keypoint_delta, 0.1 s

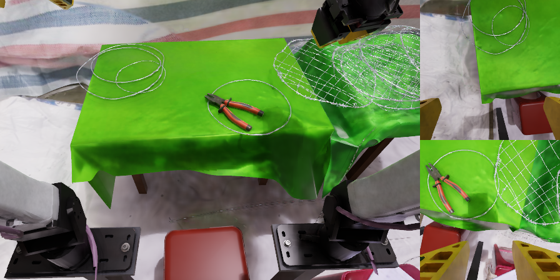R 229 236 432, -11 92 38, 95 -2 32, 40. L -270 172 409, 1 88 48, 100 0 -1, 94. Camera 473, 2 78 63, 100 -3 0

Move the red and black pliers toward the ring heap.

R483527516491501482483500501
